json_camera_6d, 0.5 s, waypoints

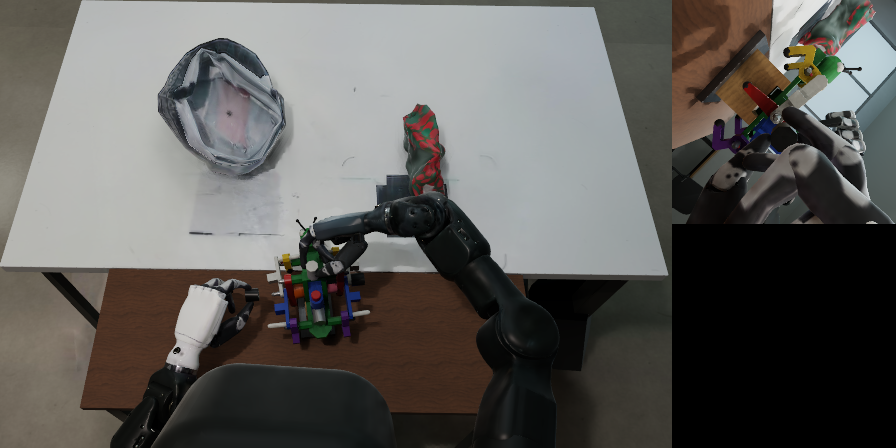R -41 79 1017, -61 78 -17, -79 -56 27, 20, tips -74 91 151, -80 134 160, -83 101 130, -110 121 131, -96 103 84. L -151 126 1070, 94 -18 30, -10 -95 -28, 20, tips 65 99 154, 69 142 159, 74 111 130, 101 133 132, 88 112 84. Camera 1102, 1 -49 -87
{"right": {"position": [-0.041, 0.079, 1.017], "rotation": [-0.112, -0.298, -0.948, -0.787, -0.555, 0.268], "gripper": 0.020, "thumb": [-0.074, 0.091, 0.151], "index": [-0.080, 0.134, 0.160], "middle": [-0.083, 0.101, 0.130], "ring": [-0.110, 0.121, 0.131], "little": [-0.096, 0.103, 0.084]}, "left": {"position": [-0.151, 0.126, 1.070], "rotation": [-0.340, -0.235, 0.911, -0.097, -0.954, -0.282], "gripper": 0.020, "thumb": [0.065, 0.099, 0.154], "index": [0.069, 0.142, 0.159], "middle": [0.074, 0.111, 0.130], "ring": [0.101, 0.133, 0.132], "little": [0.088, 0.112, 0.084]}}

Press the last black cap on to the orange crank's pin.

{"right": {"position": [-0.041, 0.079, 1.017], "rotation": [-0.111, -0.297, -0.948, -0.788, -0.555, 0.266], "gripper": 0.000, "thumb": [-0.074, 0.091, 0.151], "index": [-0.080, 0.134, 0.160], "middle": [-0.083, 0.101, 0.130], "ring": [-0.110, 0.121, 0.131], "little": [-0.096, 0.103, 0.084]}, "left": {"position": [-0.146, 0.132, 1.083], "rotation": [-0.337, -0.224, 0.915, -0.124, -0.952, -0.278], "gripper": 0.000, "thumb": [0.065, 0.099, 0.154], "index": [0.069, 0.142, 0.159], "middle": [0.074, 0.111, 0.130], "ring": [0.101, 0.133, 0.132], "little": [0.088, 0.112, 0.084]}}
